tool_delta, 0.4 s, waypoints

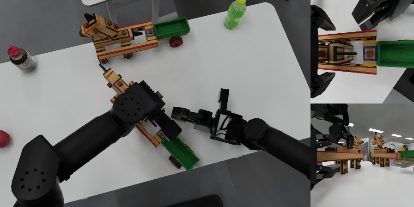R 67 965 244, -96 0 27, 0 100 0, 49. L -41 953 245, -9 99 10, -72 0 -69, 106. Camera 1045, 0 96 28, 100 0 0

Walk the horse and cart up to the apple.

R501500499500500500501 L496501520500500500501
